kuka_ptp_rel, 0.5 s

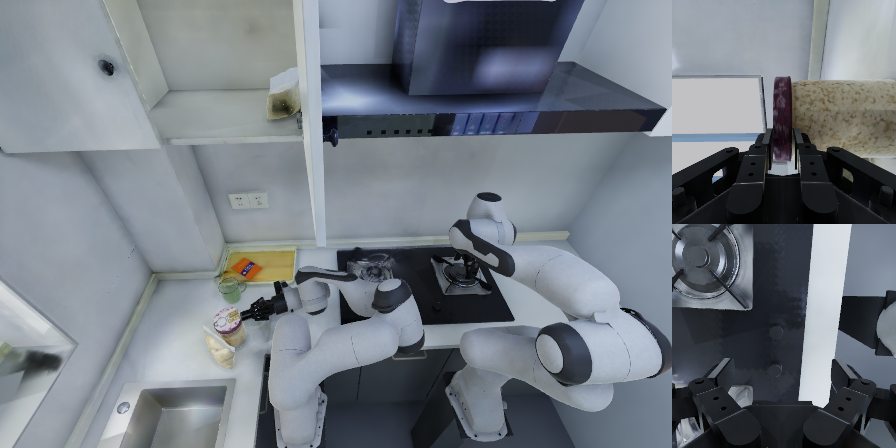R joints 1 -41 0 -155 -1 112 44, 321 -303 294, -2 -1 -100, -100 -4 2, 85. L joints 90 -70 -119 -154 10 127 -85, 263 509 137, -33 94 1, 0 1 -100, 17. Camera -384 201 1193, 73 -4 -68, -5 -100 0

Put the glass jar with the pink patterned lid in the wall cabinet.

L: PTP_REL {A1 -3.48, A2 1.12, A3 4.77, A4 -2.35, A5 1.20, A6 -0.49, A7 2.92}
L: GRIP(0.0)
